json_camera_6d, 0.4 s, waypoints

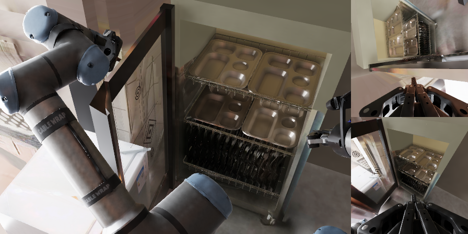R 338 43 838, -12 -2 99, 98 -16 12, 0. L -167 -165 1001, 36 9 93, -35 93 5, 0. Camera 1179, 0 -72 -69
{"right": {"position": [0.338, 0.043, 0.838], "rotation": [-0.155, -0.987, -0.039, 0.980, -0.158, 0.118], "gripper": 0.000}, "left": {"position": [-0.167, -0.165, 1.001], "rotation": [0.864, 0.348, -0.363, -0.355, 0.934, 0.050], "gripper": 0.000}}

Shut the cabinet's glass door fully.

{"right": {"position": [0.338, 0.043, 0.838], "rotation": [-0.154, -0.987, -0.040, 0.980, -0.157, 0.119], "gripper": 0.000}, "left": {"position": [-0.167, -0.165, 1.000], "rotation": [0.863, 0.350, -0.363, -0.357, 0.933, 0.051], "gripper": 0.000}}
